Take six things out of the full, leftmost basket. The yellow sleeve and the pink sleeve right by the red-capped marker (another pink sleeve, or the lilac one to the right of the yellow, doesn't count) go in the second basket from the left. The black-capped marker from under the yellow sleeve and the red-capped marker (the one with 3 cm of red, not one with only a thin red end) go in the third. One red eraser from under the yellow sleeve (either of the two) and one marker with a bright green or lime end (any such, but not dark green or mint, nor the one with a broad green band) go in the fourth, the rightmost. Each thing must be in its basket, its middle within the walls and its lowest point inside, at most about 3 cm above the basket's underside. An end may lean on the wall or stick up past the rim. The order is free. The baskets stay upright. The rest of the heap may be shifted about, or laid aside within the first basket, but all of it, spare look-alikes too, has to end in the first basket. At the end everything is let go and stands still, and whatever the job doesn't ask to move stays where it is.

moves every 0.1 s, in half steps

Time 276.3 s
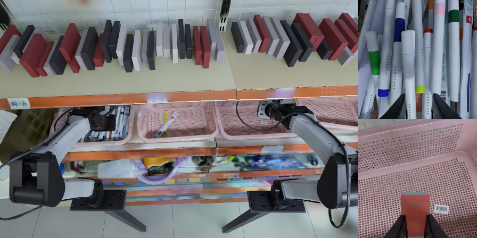C556 R591682384507575566599503486017 L418693370491589545600506506024

R543494516504490499490 L457486489501516499492
R545494519504490499490 L446502492497518497492
R564492520504492499490 L428510491496518499495
R550492521506494500490 L452510492496518499500
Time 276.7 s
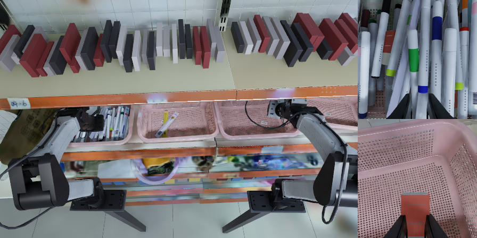C556 R602682384511575565599499485017 L406693369491589544600507506016

R547492526504490499490 L458512495497524497500
R550490532504490499490 L449514498497524497500
R567488535506492497490 L431514499497522497500
R551484533508492500490 L455506503500522497500
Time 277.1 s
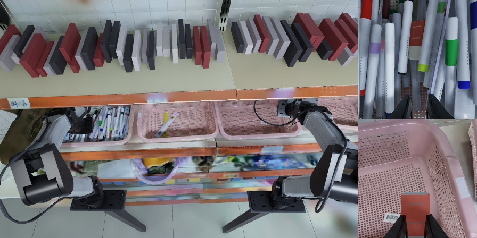C556 R613683385513576564599496484017 L395696368493591540600506502016

R549482533508490500490 L478512512500522497500
R557484536508490500490 L487520516500520497500
R573486540510492498490 L483532520499516496500
R554486533508494500490 L486522517503512497500
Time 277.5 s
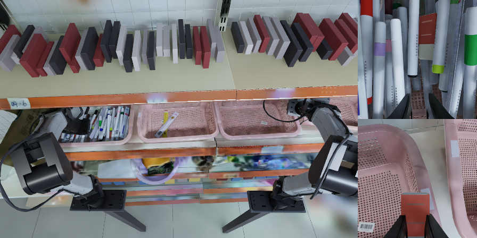C556 R624683386516575564598494483017 L392701368497593536600505496016

R551490533508490500490 L495506517507510498500
R557494536508490500490 L500492517510508498500
R574498539507492501490 L503492514508508497500
R557498533507494501490 L503492511508506497500
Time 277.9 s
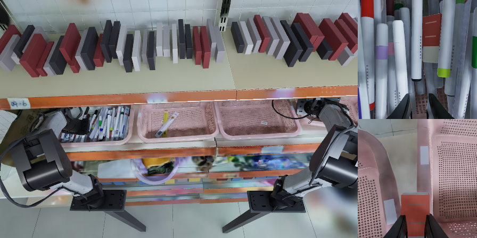C556 R633685388517576563598493483017 L391701369497593536600505495016

R553500535507492504490 L504494510508506497500
R557506536509490506490 L503494508506504497500
R573514540507492507490 L501496504
R556512532507492507490
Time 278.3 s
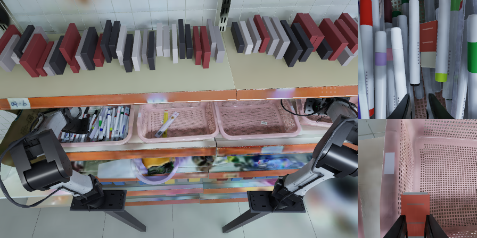C556 R645688390517577562598493482017 L392701370499592539600504492016

R547518532507492507490
R549524536506490508490
R553530540506490508490
R554546539504492510490
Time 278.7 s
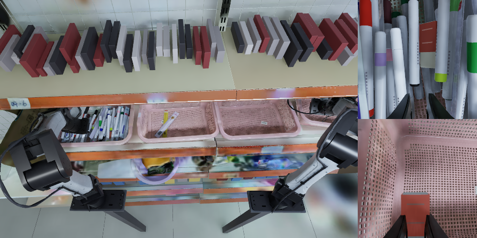C556 R653693393514578561598495483017 L392701370500592539600504492016

R547556538503494511490
R530540535504492510490
R525544538504492510490
R522548538503492511490
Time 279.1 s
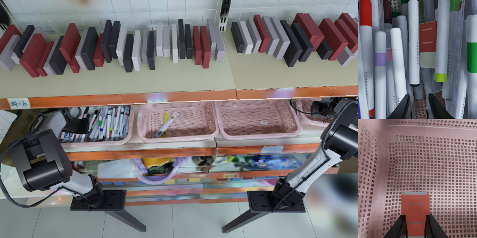C556 R658702396511580558599498484017 L392701370500592539600504492016

R525556541503494511490
R524566535500494511490
R514546525502496510490
R510522521506496508490
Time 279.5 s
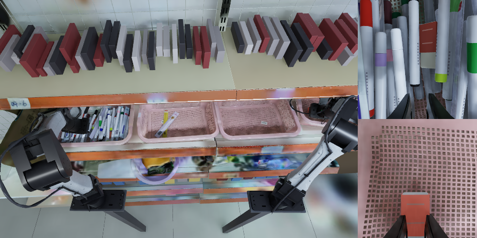C556 R660711399508583555599500485017 L392701370500592539600504492016

R507502518509496506490
R507496518509496506490
R506498517509496506490
R504500516507496507490
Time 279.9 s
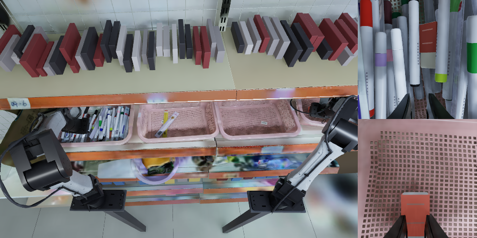C556 R661710400509582556599500485017 L392701370500592539600504492016

R500506511506496506522
R497508506503498506522
R494506503501498504518
hold
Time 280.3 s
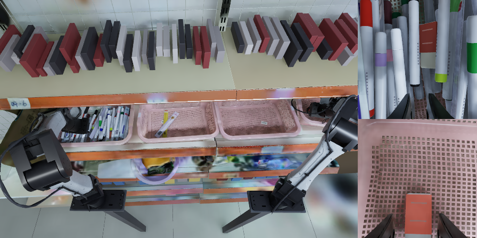C556 R661711401506581559599503487037 L392701370500592539600504492016

hold
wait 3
R501478490
R500456480
R498434473504502496500
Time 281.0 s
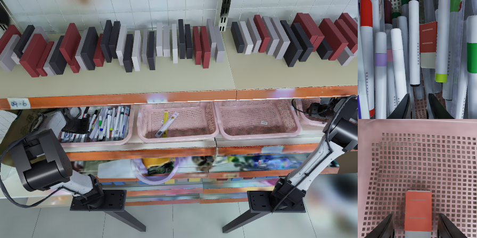C556 R661711400505581558599504486037 L392701370500592539600504492016

R497414475507500493500
R493408479511500491500
R487424479510498493500
R486456478
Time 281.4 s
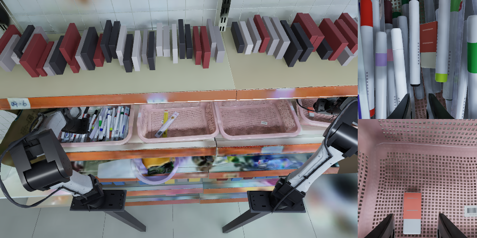C556 R663698399509577563599500486037 L392701370499592539600504492016

R484472476501500499500
R484474479
R486470480503500497500
R488462483
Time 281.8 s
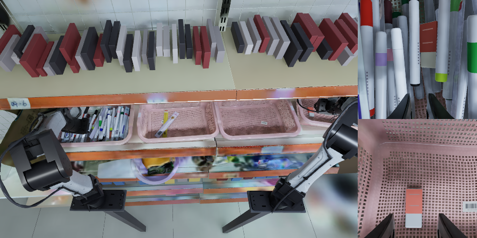C556 R662697397509577563599500486037 L392700370499592539600504492016

R488464483506500497500
R490464485506500497500
R488468483
R489474486
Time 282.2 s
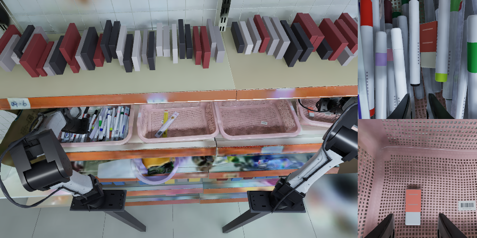C556 R662693397510575565599499486037 L392700370499592539600504492016

R489478489
R487484487
R487486487
R487486487
R489486489
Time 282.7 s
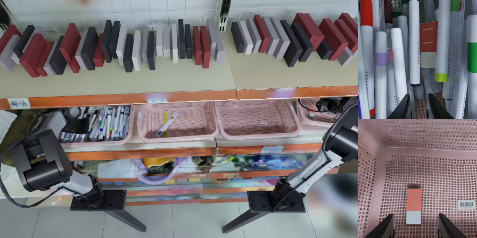C556 R662693396510575565599499486037 L392700370499592539600504492016

R491486492
R494490494
R496498496
R497504497
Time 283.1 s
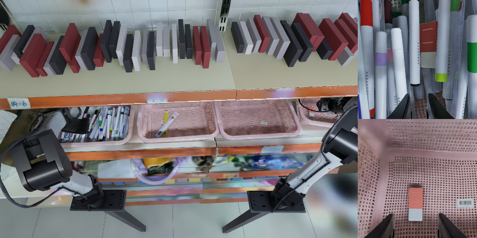C556 R661691395511575566599499486037 L392700370499592539600504492016

R499504499
hold
hold
R472494495501500504508 L500510503497500506500
R445486488502498510508 L500520506493500513500
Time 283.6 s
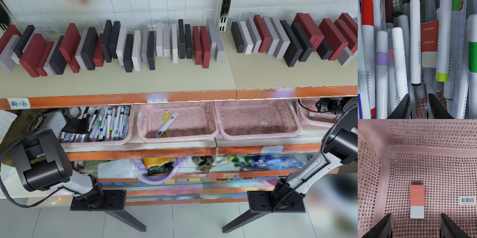C556 R659691394510576565599500486043 L391701370498592539600505492016

R422476483504500516505 L499528510494500511500
R411464488506498520500 L499536513496500507500
R407466490506500523500 L497544511
R436482494503500517500 L502540507
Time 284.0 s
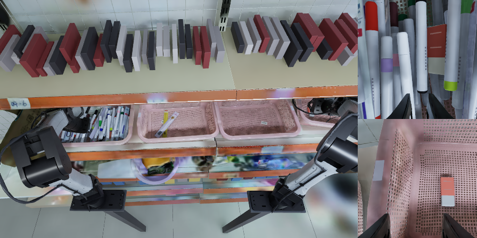C556 R648686391504574567599506488045 L390702372494592538599510492016

R435490489500502520500 L504542504
R429492490499502521500 L507544504
R411488486500500525500 L507550504
R432486492502500518500 L507546501
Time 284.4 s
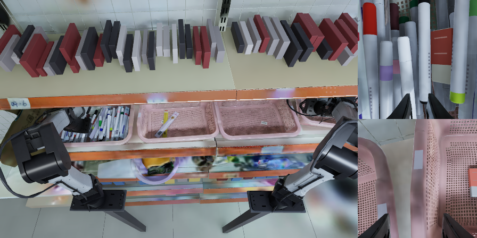C556 R635684389496574567598515489045 L389706374493592538599510492016

R433486491502502518500 L508540500
R429490490499502521500 L508538500
R412492487499500524500 L508540500
R433492494500500520500 L510538496494500497500
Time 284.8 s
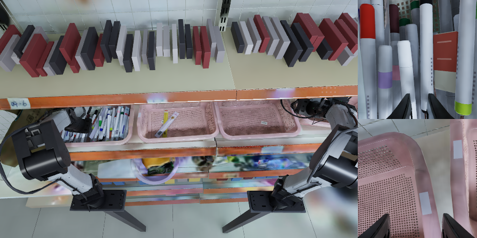C556 R624682387489573568597523490045 L389708375493592539599511492016

R435494492500502520500 L511534494494500497500
R429496492497502523500 L513528493
R411498488497500525500 L511528491494500497500
R435492495500502520500 L513530490494500497500
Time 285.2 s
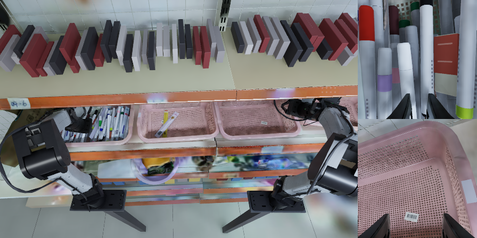C556 R612681385481572567594532492045 L389708376493592539599511492016

R436494494499502521500 L513530490494498497500
R432496495499502521500 L510524490494500497500
R414496494499500524500 L507520490494498497500
R436494497500502520500 L505520486491500497500
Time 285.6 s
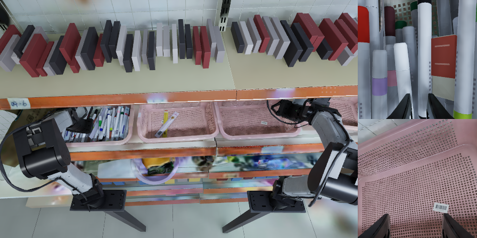C556 R600681382473571565591541493045 L390709376493591540599511493016

R439490499502504518500 L505520486491500497500
R435490501502504521500 L505518486491500497500
R415490498500502523500 L505518486491500497500
R442490502502504518500 L503512486493500499500
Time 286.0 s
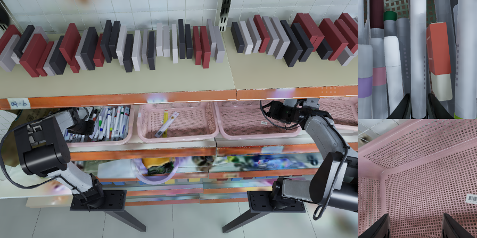C556 R589681380465568564587549494045 L390712375494593537599510492016

R443488504503504517500 L500496497500500500484
R438490504502506518500 L500494497500500500484
R417490500502502521500 L500494497500500500489
R443488504503504517500 L500494497500500500489
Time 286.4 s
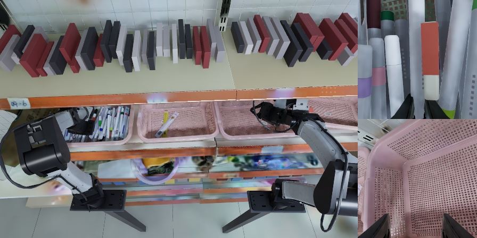C556 R577680378457565563582557496045 L391712375495593537599509492011

R448486508503508517500 L499494499500500500489
R442486508503508517500 L499494499
R421486504503506520500 L500494500
R445488508504506516500 L499494501
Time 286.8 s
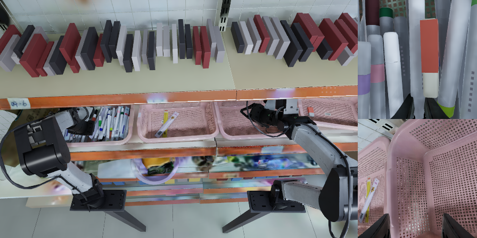C556 R565680376451562561577564497045 L391712374495593536599509492011

R448486511504510518500 L499494501
R441484512504510518500 L499496504
R419482505505506521500 L500496506
R445480511506508517500 L499496507
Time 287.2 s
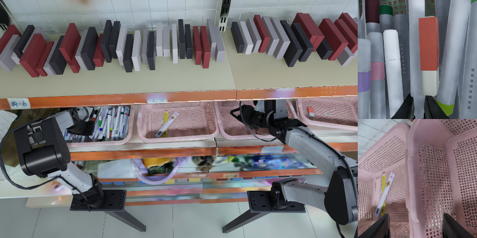C556 R554679374444558559571570497045 L391712374494593536599509492011

R448480513507510518500 L497484503
R441482515506510520500 L497472500
R418482510506506523500 L500462500
R439486513504508518500 L500466506
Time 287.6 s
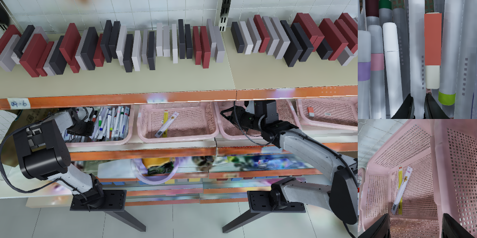C556 R543678372439553559564576498045 L392710372494594534599509492011

R444486518504510518500 L504454504510502501490
R438486518503510520500 L507444498513502501490
R418484512503508523500 L513432496516502501490
R441486515504508518500 L510448498511502500490
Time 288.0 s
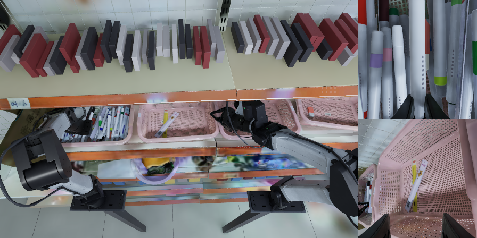C556 R532678370434549557558581498045 L392702370493592539599511493011

R441480521505510521500 L523452494513502498490
R439476522507510521500 L530454493514502497490
R431478516505508521500 L534446494518502498490
R438474518506508520500 L534454494518502498490
